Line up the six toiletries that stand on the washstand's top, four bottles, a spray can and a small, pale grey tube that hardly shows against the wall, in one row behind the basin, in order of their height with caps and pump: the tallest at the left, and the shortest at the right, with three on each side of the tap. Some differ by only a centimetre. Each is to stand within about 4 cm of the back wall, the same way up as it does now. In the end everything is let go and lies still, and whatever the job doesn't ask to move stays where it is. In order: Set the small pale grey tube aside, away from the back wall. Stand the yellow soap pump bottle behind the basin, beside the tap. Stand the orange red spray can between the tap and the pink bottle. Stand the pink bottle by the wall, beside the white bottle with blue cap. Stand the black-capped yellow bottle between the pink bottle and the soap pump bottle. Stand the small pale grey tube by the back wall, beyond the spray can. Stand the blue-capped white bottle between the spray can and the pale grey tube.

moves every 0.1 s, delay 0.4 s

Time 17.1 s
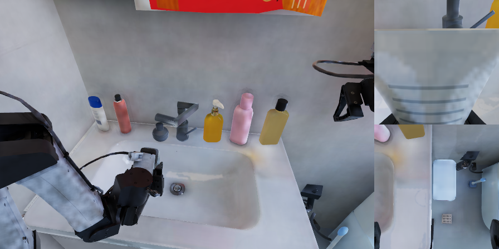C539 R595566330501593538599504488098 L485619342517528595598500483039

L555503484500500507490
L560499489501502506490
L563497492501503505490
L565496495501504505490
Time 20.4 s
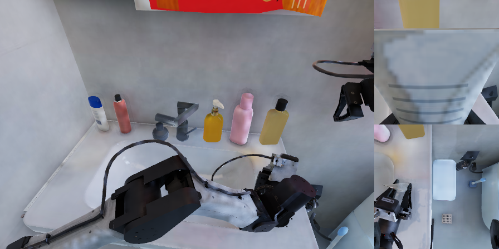C539 R595566330501593538599504488098 L575624345537526589592499462038

hold
hold
hold
L499502499
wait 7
L499502499499500501531
L500502499499500501531
L500501500500500501521
L501496502
L500495504
L500495504
L498494498501499497500
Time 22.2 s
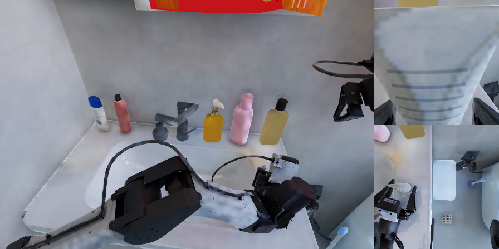C539 R595566330501593538599504488098 L575626344537528589592502461067

L496493490501499496500
L488491479501499497500
L483484468501499496500
L476467471502496494500
L472451480503494491500
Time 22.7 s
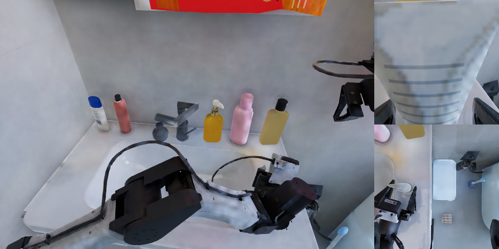C539 R595566330501593538599504488098 L575627343537528589592502461068

L459444504505489490500
L449442523505485490500
L445441547506481490494
L445440563507479490494
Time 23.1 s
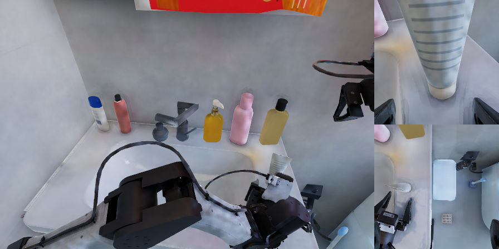C539 R595566330501593538599504488098 L568632334537531588591507459068

L449442573507478491494
L452446574507478493500
L458449570506480496500
L463448566506482497500
